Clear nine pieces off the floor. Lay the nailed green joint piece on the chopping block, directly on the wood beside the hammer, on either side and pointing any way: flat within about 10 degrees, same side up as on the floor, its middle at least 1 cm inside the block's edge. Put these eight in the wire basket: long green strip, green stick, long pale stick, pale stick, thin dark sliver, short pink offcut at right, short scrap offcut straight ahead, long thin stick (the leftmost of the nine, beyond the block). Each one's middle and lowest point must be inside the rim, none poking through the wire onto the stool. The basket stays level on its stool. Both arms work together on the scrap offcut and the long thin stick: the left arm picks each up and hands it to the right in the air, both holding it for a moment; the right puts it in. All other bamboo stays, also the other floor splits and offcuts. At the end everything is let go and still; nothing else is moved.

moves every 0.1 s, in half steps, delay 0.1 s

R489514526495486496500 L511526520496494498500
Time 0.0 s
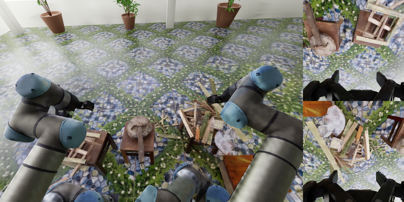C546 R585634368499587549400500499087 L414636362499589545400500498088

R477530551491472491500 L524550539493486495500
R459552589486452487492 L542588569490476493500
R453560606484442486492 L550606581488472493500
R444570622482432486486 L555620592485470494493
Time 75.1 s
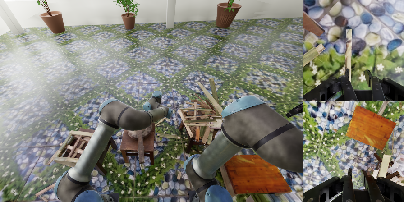C546 R689658366493599516407499462024 L504776443492599492434501575041

hold
hold
hold
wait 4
L511520490
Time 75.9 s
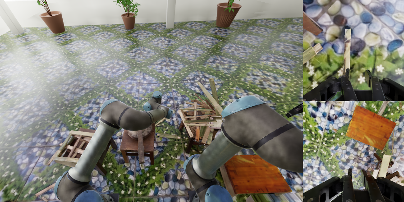C546 R689658366493599516407499462024 L503777444491599492434500575041

L524538480501502498500
L527548475
L521542477
L514530482
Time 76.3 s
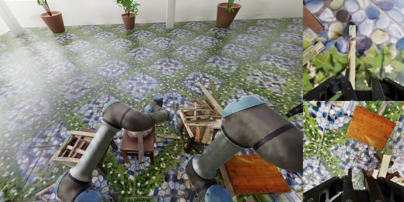C546 R689658366493599516407499462024 L507783441491599492434500575041

L512522488
L506514492
L505512493
L502506495
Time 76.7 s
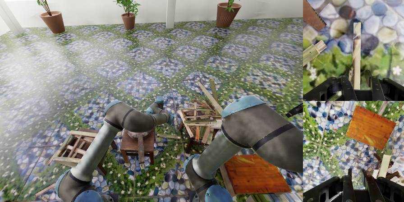C546 R689658366493599516407499462024 L508787439491599492434500575041

L502502496
hold
hold
hold
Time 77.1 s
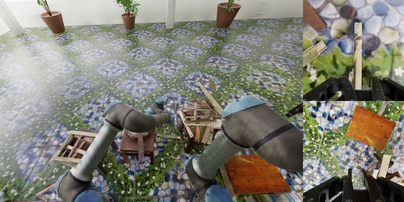C546 R689658366493599516407499462024 L508788438491599492434500575041

hold
L501498503500500500460
L501498503500500500460
L499500502500500500461
L498502499500500500478
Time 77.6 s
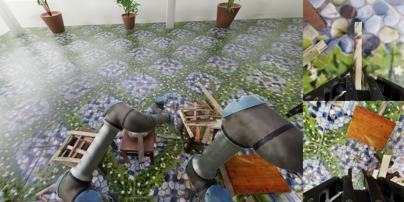C546 R689658366493599516407499462024 L509787438491599492434500575021

L498502499500500500482
L498502499499500502482
L498502499499500502482
L489474510
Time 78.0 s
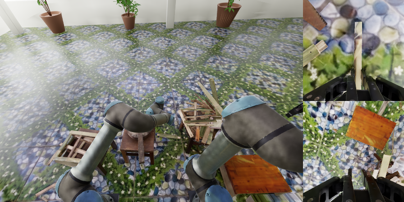C546 R689658366493599516407499462024 L509787438491599492434500575019

L482446521
L481408529499496497490
L487390529499490497490
L506366522499480497490
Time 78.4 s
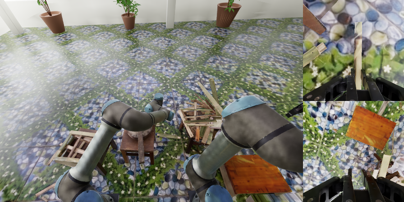C546 R689658366493599516407499462024 L506778441491599491433501574019

L519350517499472497490
L539340506497464497490
L548340499495460498490
L559342491496454500490
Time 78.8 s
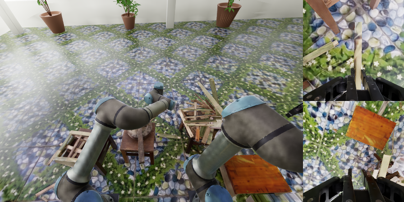C546 R689658366493599516407499462024 L510752443495599488421503561019

L563342486496450500490
L571346479496446500490
L574350476496444500490
L584358469497438503490
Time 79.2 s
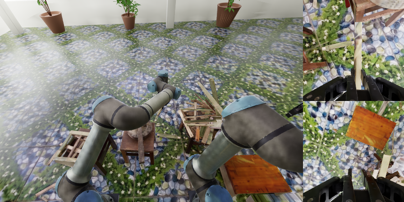C546 R689658366493599516407499462024 L521725441499599484406504534019

L587366466497434503490
L592384464498430504490
L592400464498430505490
L600420461501422507490
